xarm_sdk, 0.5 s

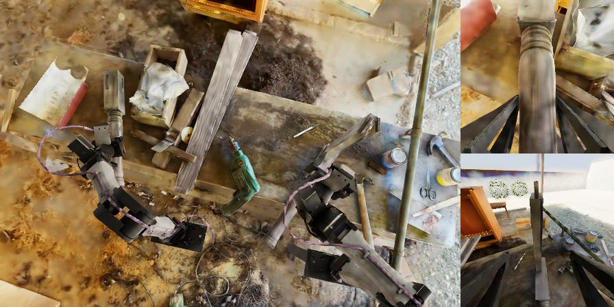R 311 -159 347, 89 -41 -20, -41 -91 0, 89. L 288 626 125, 63 18 -75, 33 -94 5, 51. Camera 97 123 1138, 22 5 -97, 21 -98 0
right.set_servo_cartesian([311.0, -158.5, 346.7, 179.7, -78.3, -24.2])
right.set_gripper_position(840)
left.set_servo_cartesian([288.0, 625.9, 125.5, 176.0, -41.0, 21.7])
left.set_gripper_position(487)

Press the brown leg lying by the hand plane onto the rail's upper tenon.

right.set_servo_cartesian([311.0, -158.6, 346.5, 179.6, -78.3, -24.1])
right.set_gripper_position(850)
left.set_servo_cartesian([297.8, 634.4, 184.1, 179.1, -48.0, 18.4])
left.set_gripper_position(96)
